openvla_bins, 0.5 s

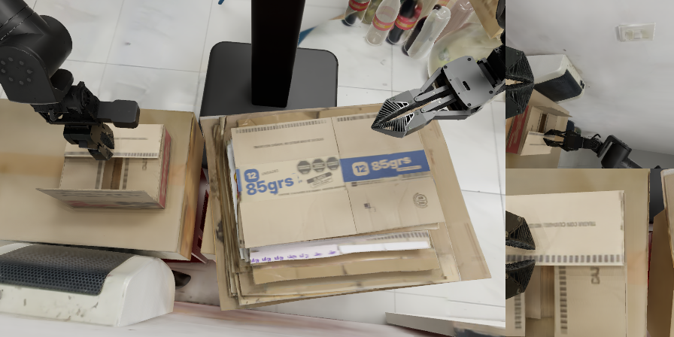R -349 -45 895, 0 33 94, -2 94 -33, 14. L 201 -69 593, -91 40 12, -36 -89 30, 0. Camera 944, 0 -33 -95

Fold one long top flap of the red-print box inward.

128 126 112 129 128 128 38 128 128 128 128 128 128 0
